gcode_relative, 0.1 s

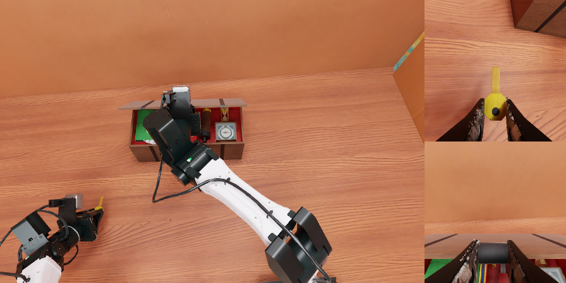R 476 15 283, 93 -6 -35, -6 -100 0, 26. L 260 297 78, 65 -32 -69, -13 -94 31, 25. Camera 62 -36 909, 43 -3 -90, -9 -100 -1

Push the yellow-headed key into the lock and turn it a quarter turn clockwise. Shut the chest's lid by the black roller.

T1 G91 G1 X-8.7 Y0.6 Z-8.7 A0.0 B1.0 C0.0 S0.0
T2 G91 G1 X5.4 Y-11.6 Z2.3 A-1.8 B-0.3 C0.2 S0.0
